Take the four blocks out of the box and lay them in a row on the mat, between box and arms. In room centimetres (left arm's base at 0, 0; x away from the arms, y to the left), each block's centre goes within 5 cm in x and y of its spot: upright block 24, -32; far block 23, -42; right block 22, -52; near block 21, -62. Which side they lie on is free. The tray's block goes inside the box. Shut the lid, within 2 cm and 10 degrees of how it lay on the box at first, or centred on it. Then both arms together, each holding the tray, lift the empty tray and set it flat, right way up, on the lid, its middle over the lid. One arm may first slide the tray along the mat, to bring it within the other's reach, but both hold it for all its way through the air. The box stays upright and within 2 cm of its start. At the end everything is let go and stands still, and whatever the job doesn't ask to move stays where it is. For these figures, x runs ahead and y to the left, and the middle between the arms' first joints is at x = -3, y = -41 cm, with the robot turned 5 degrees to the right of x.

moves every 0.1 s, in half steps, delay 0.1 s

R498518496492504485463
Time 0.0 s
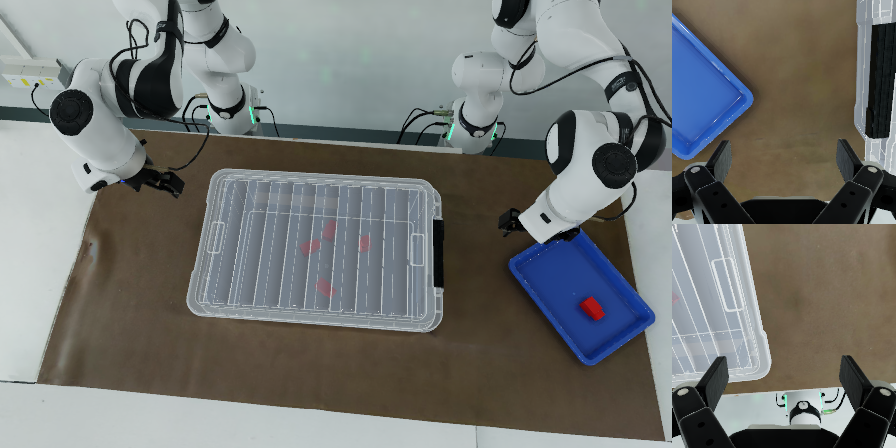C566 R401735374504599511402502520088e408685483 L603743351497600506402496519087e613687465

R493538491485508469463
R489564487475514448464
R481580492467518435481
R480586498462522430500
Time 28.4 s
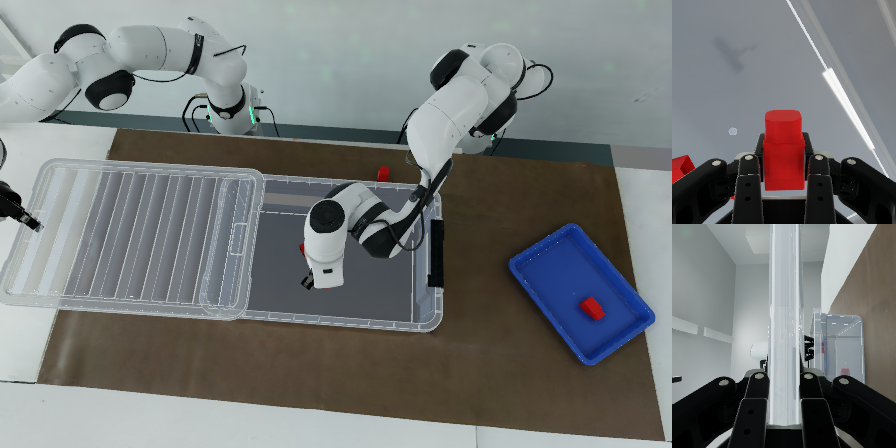C566 R315768367583489446511599497015e350730459 L489792343493600495439491421031e579717433

L532354631
L544358652495498494490
L560398673495522492490
L572438688495544492490
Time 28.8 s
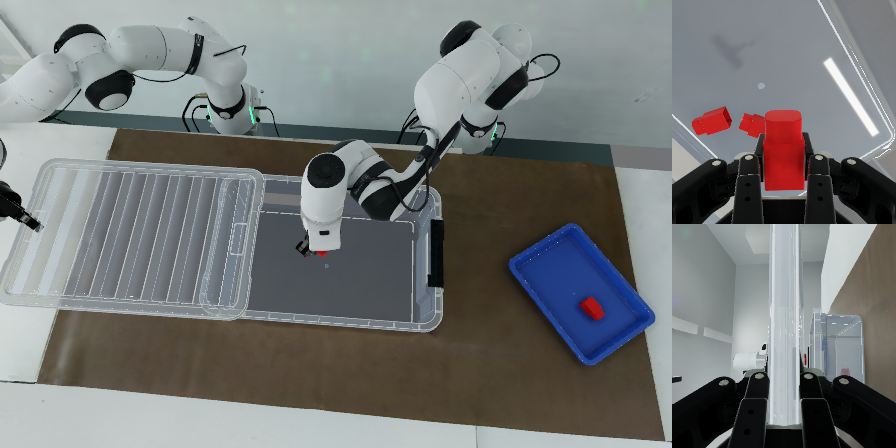C566 R315768367583489446511599497015e350730459 L488770360491599496435491424031e584705443

L585480696495562494490
L595506695493568495490
L598518691492570497490
L600522689490570497490
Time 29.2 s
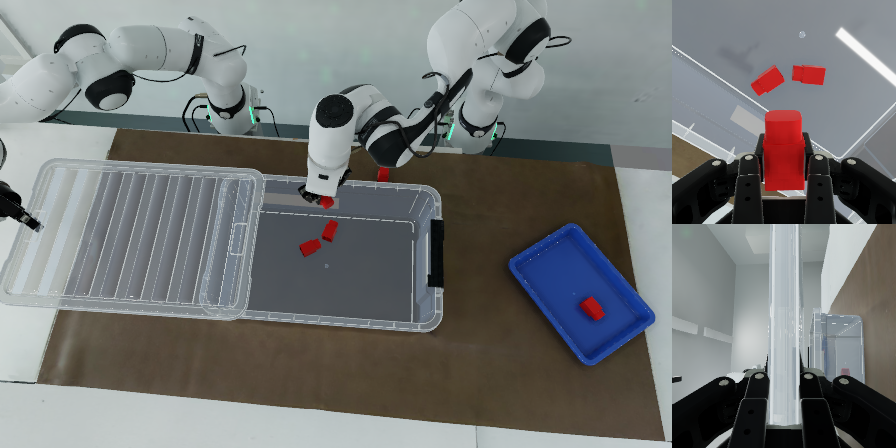C566 R315768367583489446511599497015e350730459 L492762389490600501414492449031e593691463

L600522687488572499490
L598524683488572499490
L589558658486564501490
L580590634486554501490
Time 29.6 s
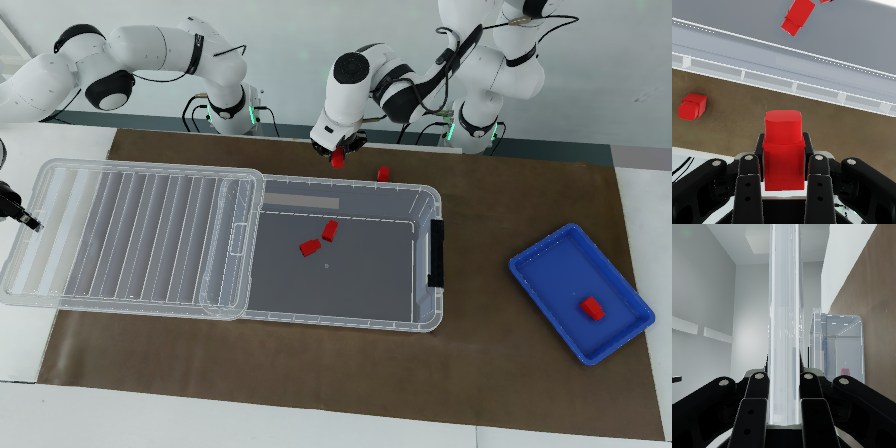C566 R315768367583489446511599497015e350730459 L500763418491599505401492488031e603685485

L565644582488532501490
L553680541490514501490
L539704508492502501490
L530710497
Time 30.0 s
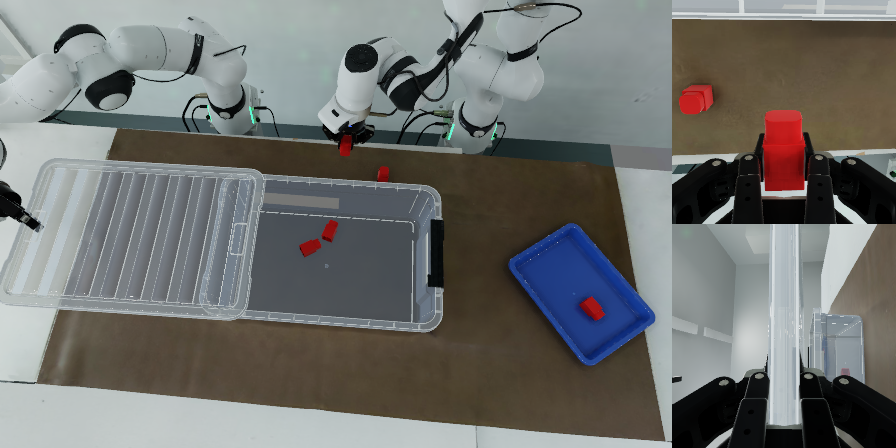C566 R315768367583489446511599497015e350730459 L506781433492600503401491508031e608684496

L521686494
L517662492
L517624486
L516598484494496499490
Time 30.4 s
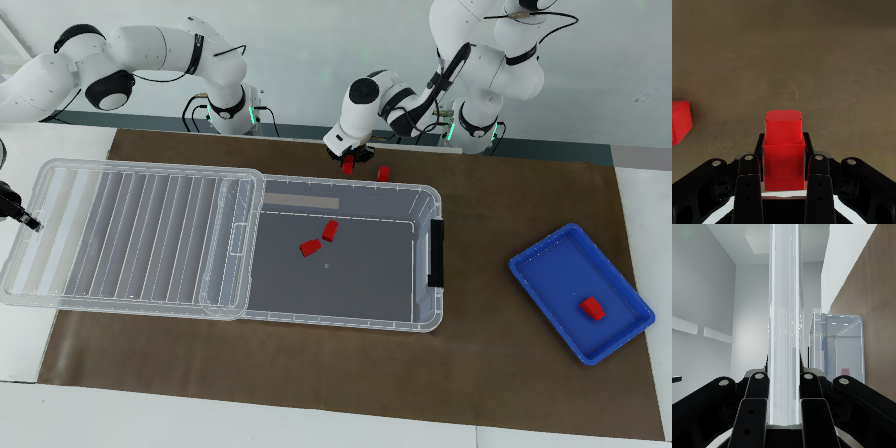C566 R315768367583489446511599497015e350730459 L508807434490599504401490508031e602685488

L516562484494496499490
L517536488492494499490
L517518488492494497520
L519508490490494497520
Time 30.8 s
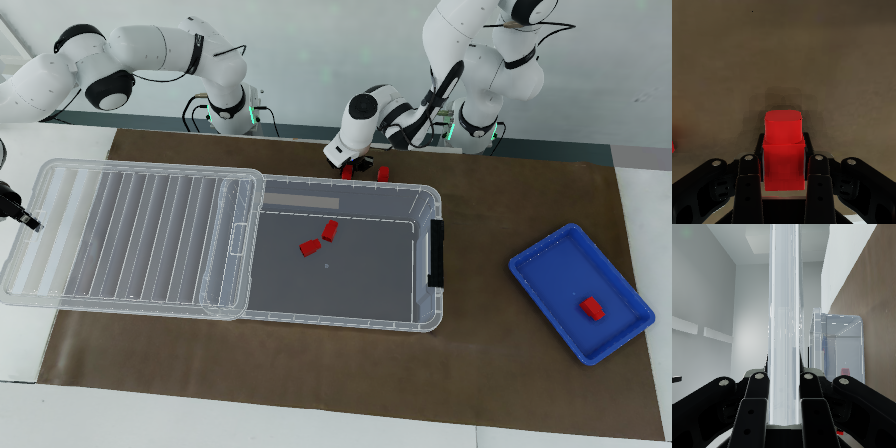C566 R315768367583489446511599497015e350730459 L507816434490599506401490509031e598686481

L519508490490494497520
L519508488492494499515
L519476490492496499500
L517442494494498499500
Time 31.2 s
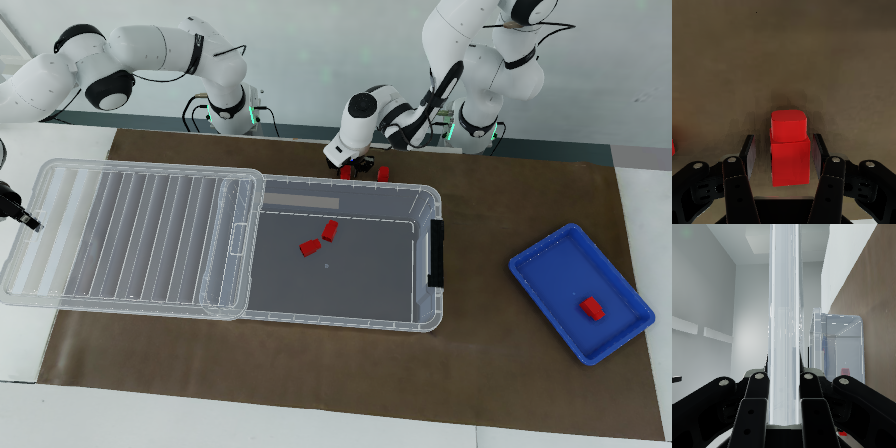C566 R315768367583489446511599497015e350730459 L508817433491599504401490507051e599686481

L514384497
L514336503
L511300505
L509286509
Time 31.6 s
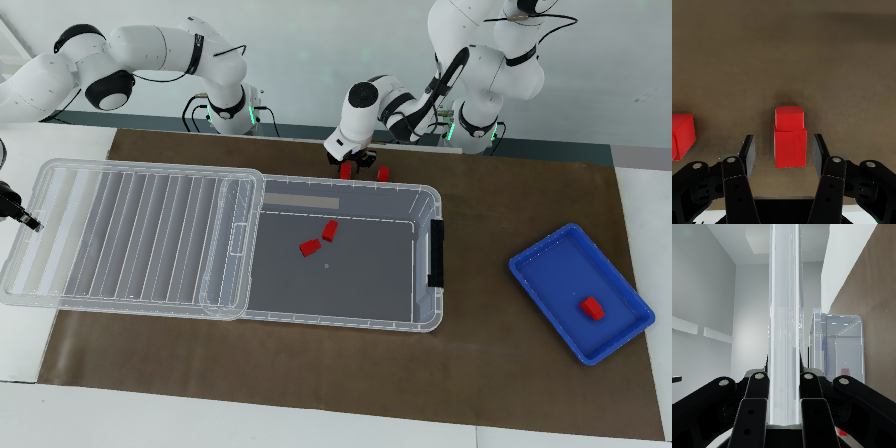C566 R315768367583489446511599497015e350730459 L508804431492600500400492506052e603685488

L500296496502508502512
L488314481504514504512
L466366439506540501511
L447414401508564497500
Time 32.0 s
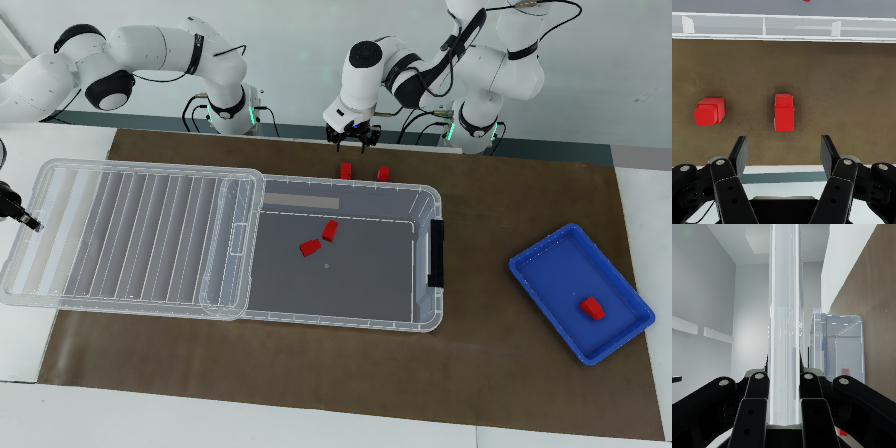C566 R315768367583489446511599497015e350730459 L508774428492600497401492508064e609685498

L431462362507580493500
L413494338509586491500
L401512325511590489500
L397516320511590489500
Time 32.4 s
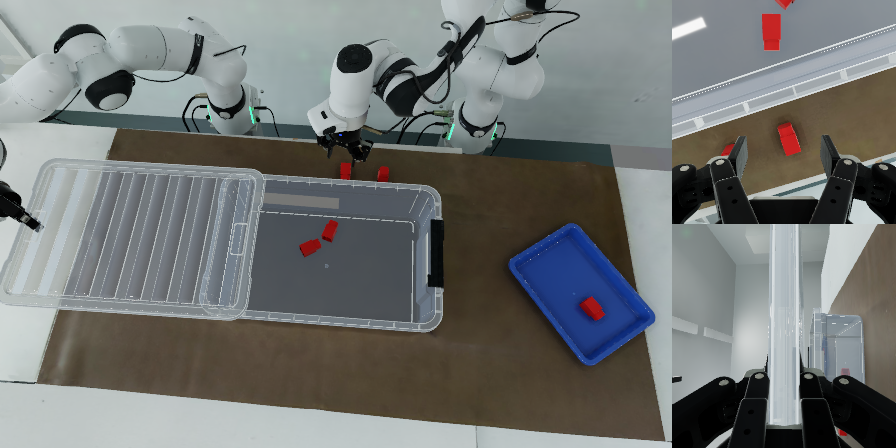C566 R315768367583489446511599497015e350730459 L502764410494600496410496543064e602686484

L399520326509590489500
L402522331507592491500
L413554362507574493500
L423584393506556495500
